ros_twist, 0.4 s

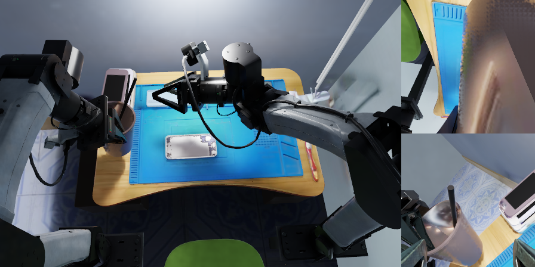R 325 93 457, 16 96 -22, 68 -26 -68, 69. L 229 192 429, -5 -41 -91, 99 11 -11, 13. Camera -1 36 1003, 37 -3 -93, -5 -100 1

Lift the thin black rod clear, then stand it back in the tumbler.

right_twist: {linear: {x: 0.000, y: -0.001, z: 0.001}, angular: {x: 0.00, y: 0.00, z: -0.01}}
right_gripper: {position: 0.068}
left_twist: {linear: {x: -0.002, y: 0.001, z: 0.001}, angular: {x: 0.00, y: 0.00, z: 0.00}}
left_gripper: {position: 0.000}
